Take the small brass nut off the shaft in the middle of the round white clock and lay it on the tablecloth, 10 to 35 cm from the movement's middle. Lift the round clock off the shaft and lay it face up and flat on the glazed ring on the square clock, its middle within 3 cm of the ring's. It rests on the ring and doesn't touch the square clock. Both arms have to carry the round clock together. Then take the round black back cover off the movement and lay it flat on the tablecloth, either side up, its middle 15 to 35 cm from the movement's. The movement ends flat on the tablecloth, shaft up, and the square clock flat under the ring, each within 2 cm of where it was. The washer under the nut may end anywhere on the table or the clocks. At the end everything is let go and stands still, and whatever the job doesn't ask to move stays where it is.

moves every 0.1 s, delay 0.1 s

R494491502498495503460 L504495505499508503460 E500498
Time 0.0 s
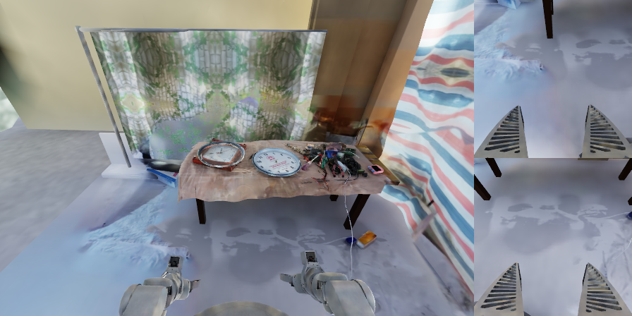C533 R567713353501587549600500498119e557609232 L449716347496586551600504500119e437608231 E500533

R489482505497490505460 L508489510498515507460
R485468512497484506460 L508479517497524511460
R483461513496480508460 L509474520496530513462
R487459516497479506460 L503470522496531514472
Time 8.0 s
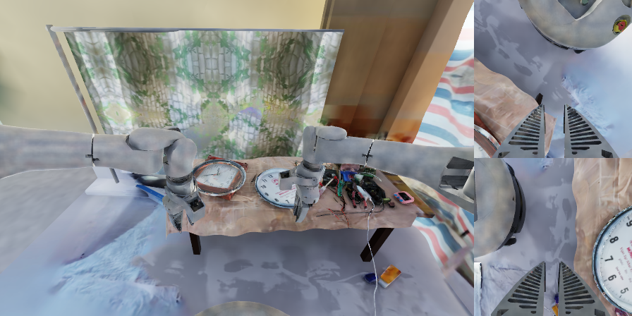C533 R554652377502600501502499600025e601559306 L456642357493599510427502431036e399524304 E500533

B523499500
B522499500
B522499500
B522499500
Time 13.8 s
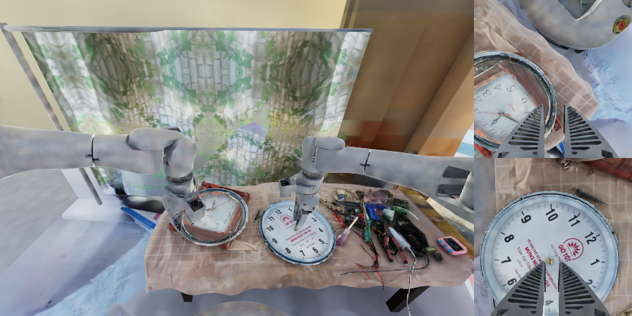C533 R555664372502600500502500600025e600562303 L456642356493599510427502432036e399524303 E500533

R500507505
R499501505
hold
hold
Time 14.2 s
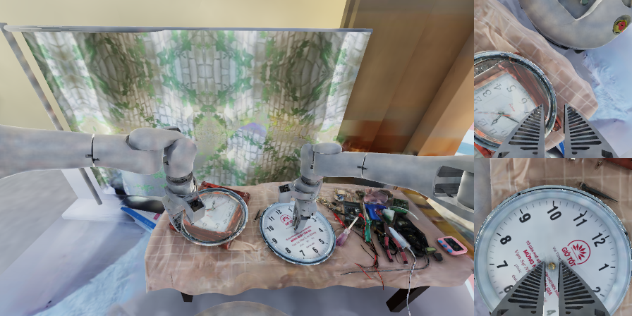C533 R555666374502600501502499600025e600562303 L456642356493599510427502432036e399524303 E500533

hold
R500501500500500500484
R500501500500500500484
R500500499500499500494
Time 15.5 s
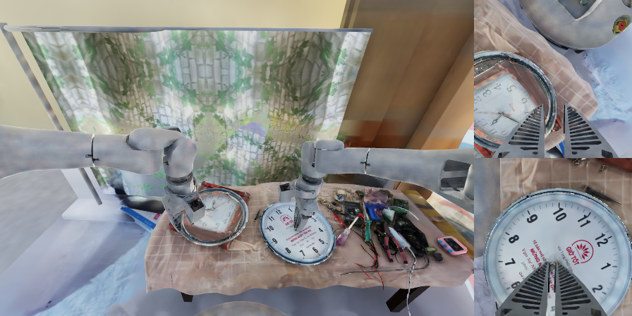C533 R555660372502600500501500600010e602557304 L456642356493599510427502432036e399524303 E500533

R501478506
R501493501
hold
hold
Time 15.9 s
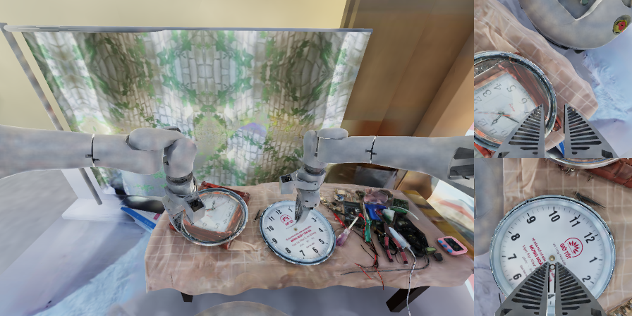C533 R555655374502600502501498600010e603553305 L456642356493599510427502432036e399524303 E500533

hold
R484498493500499500500
R467496487500496500500
R449495481500492500500
R439494478501491500500e478491517
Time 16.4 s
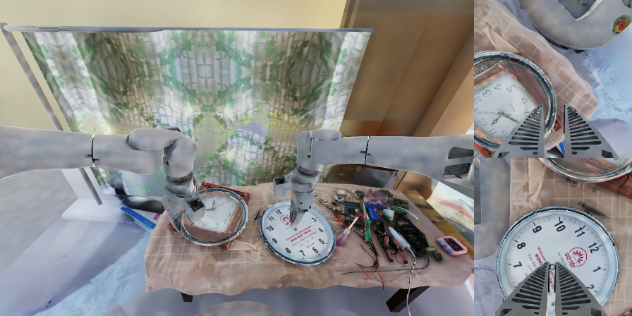C533 R544654368502600501496499600010e599552307 L456642356493599510427502432036e399524303 E500533

R435494476501491501500e472489519
R434490481501490500500
R447512484501491500500
R458534485500492500500
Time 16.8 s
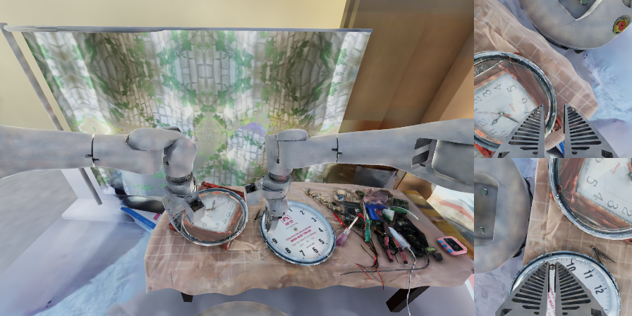C533 R522653360501600502485498599010e590552313 L456642356493599510427502432036e399524303 E500533

R480543489499496500500
R492541494
R499530498e494511497
R499520498e496506499
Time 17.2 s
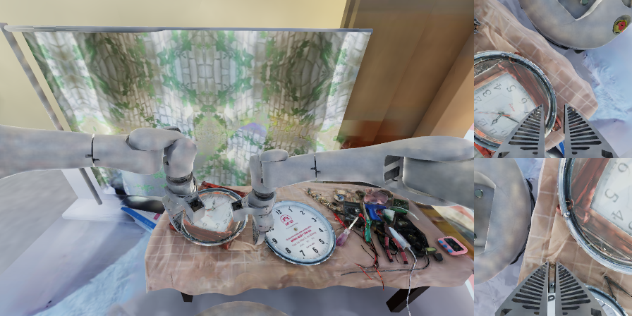C533 R515668356501600501480499598010e583559313 L456642356493599510427502432036e399524303 E500533

R498508501
R498503501
R499502500
R499502501
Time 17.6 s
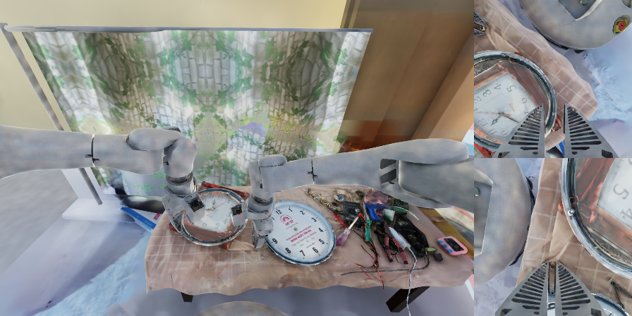C533 R515670357501600502480499598010e582560313 L456642356493599510427502432036e399524303 E500533

R499502501
R499502500
hold
hold
hold
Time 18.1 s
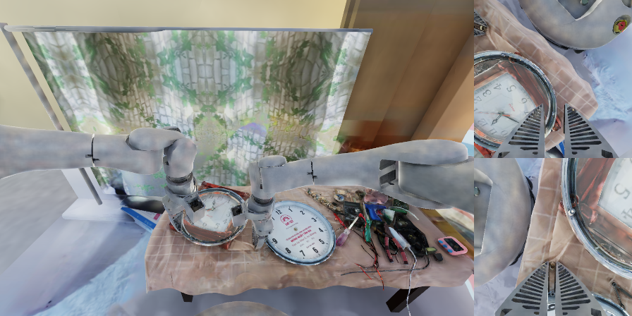C533 R515670357501600501480499598010e582560313 L456642356493599510427502432036e399524303 E500533

hold
R499500501500500500517
R499500501500500500517
R500500500500500500510
hold
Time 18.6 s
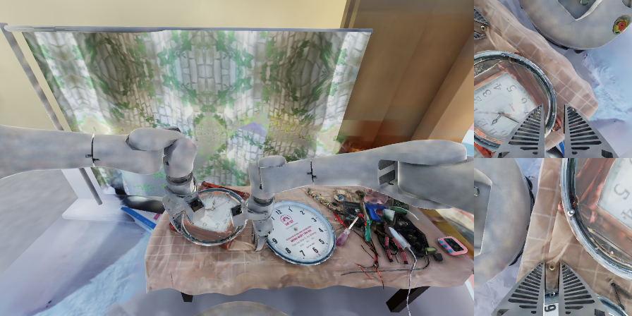C533 R514670357501600502480499598025e582560313 L456642356493599510427502432036e399524303 E500533

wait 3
R500484500
R500469500
R504456505502506505500
R507451506502513509500 Le506484503
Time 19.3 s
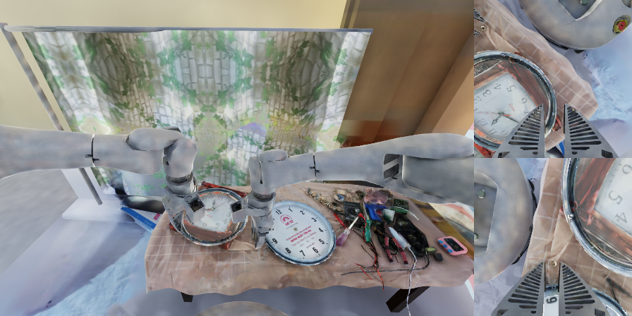C533 R514663356499600502481498598025e585557313 L456642356493599510427502432036e399523303 E500533

R525468510502518511500 Le507480504
R536486513503519512500 L501492508
R547501510502522512500 L515500501500502500500
R550506510502523511500 L529503499500505500500
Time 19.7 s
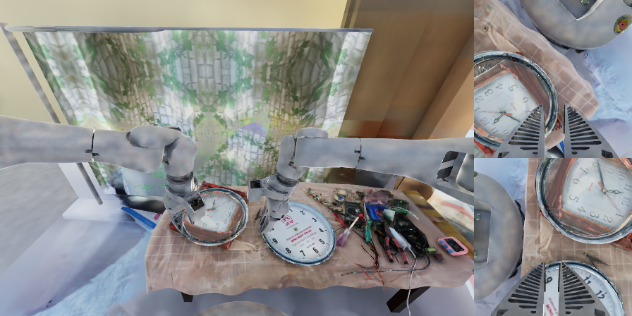C533 R521649363483598509505492600025e601556305 L457641356493599511426503432036e402520305 E500533

R553508510502524510500 L547504499500508501500e541484526
R552508509502524510500 L557505500500509501500e553482530
R553509509502524509500 L561500507502510501500
R553510509502524508500 L560502505502510502500
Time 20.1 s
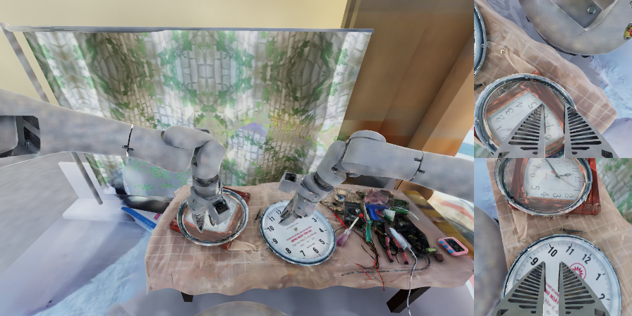C533 R544648373472593524543490589025e617561287 L480642357495599512419503442036e419518314 E500533

R552509509502525506500 L559505502501510502500
R553508510501525505500 L558506500500510502500e563489513
R552510511500525504500 L557507501501511502500e566486508
R551511513499525504500 L557502508503511503500
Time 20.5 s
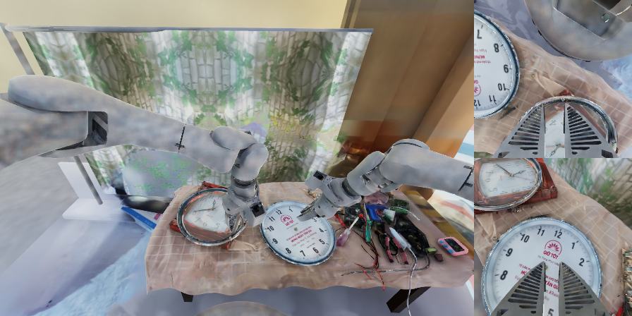C533 R564649380475589537573492568025e623562275 L507643357497599513411504454036e441519320 E500533

R550513513498525503500 L555508507502510503500
R550513514497525503500 L553515504502510502500
R543512513496522503500 L529527502502507502500e547506493
R537510512495519502500 L509535503501503502500e534507494
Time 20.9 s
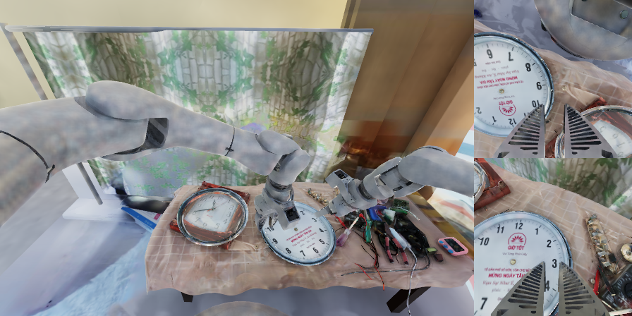C533 R583652386483589541590497543025e624562273 L527647358498599515407504464036e459521321 E500533

R520506506497510501500 L496521508502501503500
R505500503499503501500 L493507507
R499498502 L491502507
R498498502 L490502508
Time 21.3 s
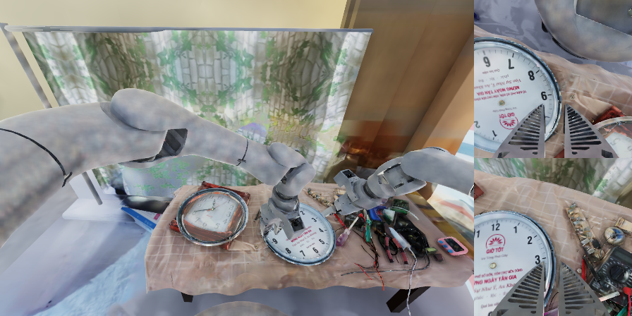C533 R591655388488591540595499532025e623564275 L530654357498599515406503466036e466523319 E500533

R498498501 L489502508
R499498501 L489502508
L495498507
L497499504
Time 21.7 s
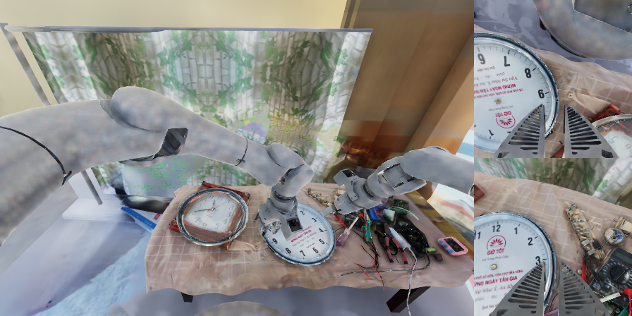C533 R591655388487591540595499532025e623564275 L528655358496599516406502466036e466523319 E500533

L497500503
L498500502
hold
hold
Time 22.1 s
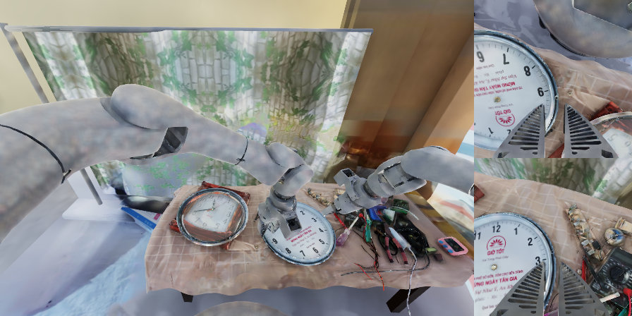C533 R591654388487591540595500531025e623564275 L527654359496599516406502466036e467522319 E500533

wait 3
R500508499500500500512 L499509500
R500517499500500500512 L499518500
R501522498500500500507 L499520498
R501522497 L501519497
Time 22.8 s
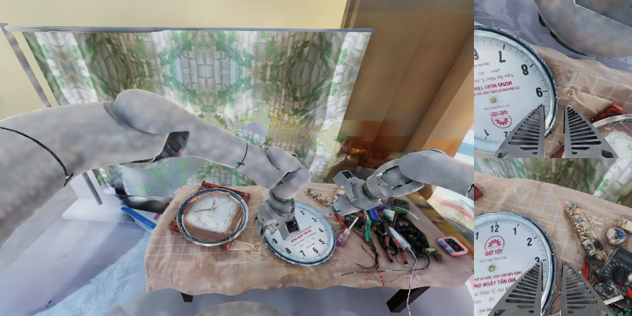C533 R590657388487591540595500531036e622565275 L527658360496599517406502465036e467524319 E500533

R501517497 L501514498e508504498
R501513497 L501510498e508500498
R501508498 L502503500
R501505498
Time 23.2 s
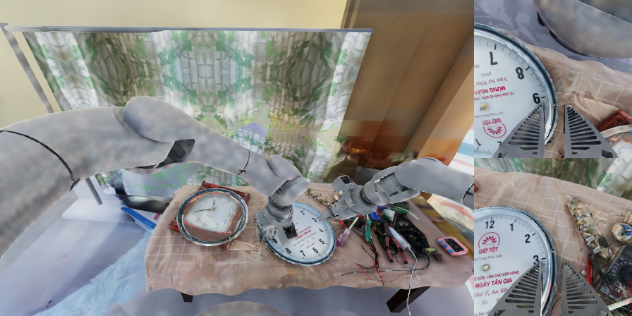C533 R590662388486590540595500531036e622567274 L527663359496599516406502465036e470526319 E500533

R501504498
R502504498
R502504498
R501503499
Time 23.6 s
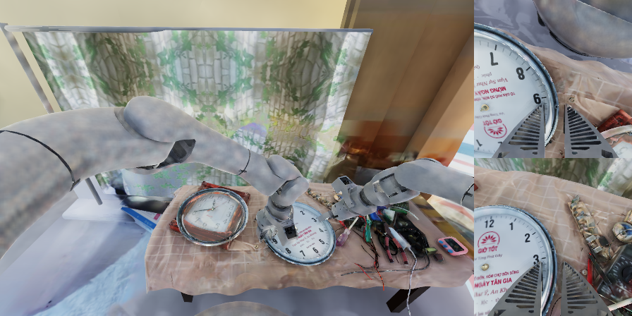C533 R590663388487591540595500531036e622567274 L527663359496599516406502465036e470526318 E500533

hold
hold
hold
hold
R500500500500500499474 L500500500500500500475
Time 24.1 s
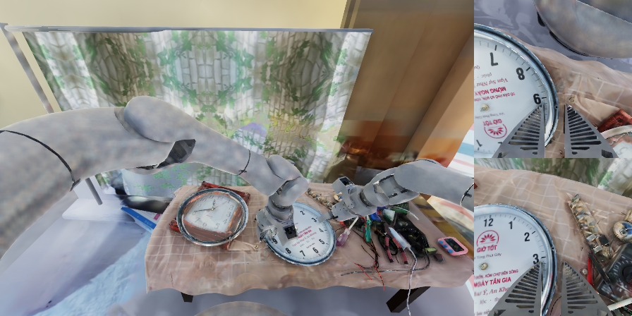C533 R590663388487591540595500531036e622567274 L527663359496599516406502465036e470526318 E500533

R500500500500500499474 L500500500500500500475
R499500499500500500489 L500500500500500500490
R500500500500500500495
R500500500500500500495
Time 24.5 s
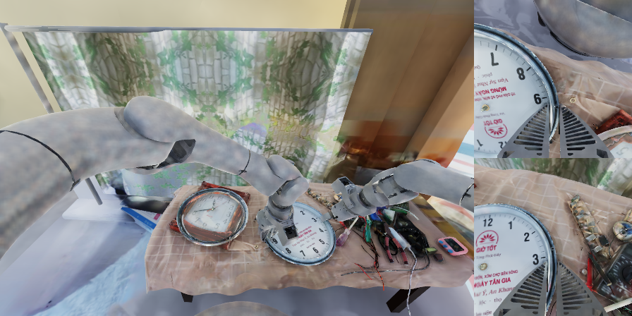C533 R590663388487591540595499531016e621567274 L527663359496599516406502465016e470526318 E500533

R500500500500500500495
R500497500500500500505 L499497499500500500506
R500494500 L499494499
R500488501 L500489500
R501482503 L501485502
R501476505 L501479503
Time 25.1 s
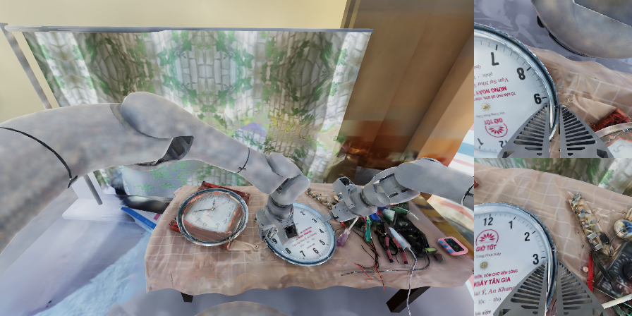C533 R590662386487591539595500532016e622566274 L527661359496599516406502466016e469524319 E500533

R501473505 L501476502
R501473505 L501476503e500478497
R501474505 L501478503e501479497
R502482506 L501486504
